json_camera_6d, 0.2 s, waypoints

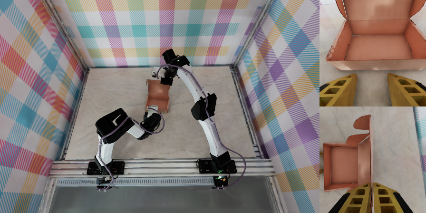R 19 -155 1008, -37 24 90, 13 -94 31, 1. L -38 42 1069, 12 -50 86, 99 13 -7, 45. Camera 963, -1 -50 -86
{"right": {"position": [0.019, -0.155, 1.008], "rotation": [-0.921, -0.232, -0.312, 0.132, -0.941, 0.311], "gripper": 0.001}, "left": {"position": [-0.038, 0.042, 1.069], "rotation": [0.074, -0.855, -0.513, 0.989, 0.127, -0.070], "gripper": 0.045}}

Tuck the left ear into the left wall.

{"right": {"position": [0.019, -0.155, 1.008], "rotation": [-0.922, -0.230, -0.313, 0.130, -0.942, 0.310], "gripper": 0.000}, "left": {"position": [-0.038, 0.038, 1.072], "rotation": [0.075, -0.855, -0.513, 0.990, 0.128, -0.068], "gripper": 0.046}}
